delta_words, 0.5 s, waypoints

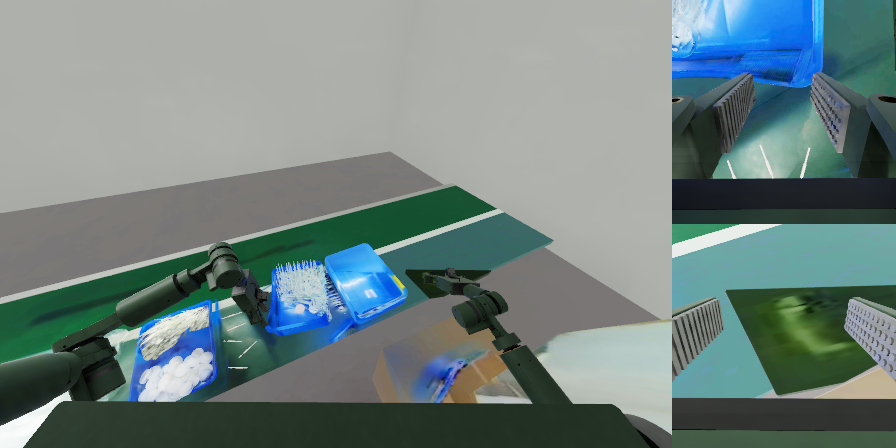R 412 735 564, -1 66 76, 100 4 -2, 85. L -260 748 393, 11 99 2, 16 0 -99, 44. Base. Camera 835, 0 63 78, 100 0 0

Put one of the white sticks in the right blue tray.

R right 0 L left 59 down 51 near 112 cw 9 tipleft 6 open 1 B500500500
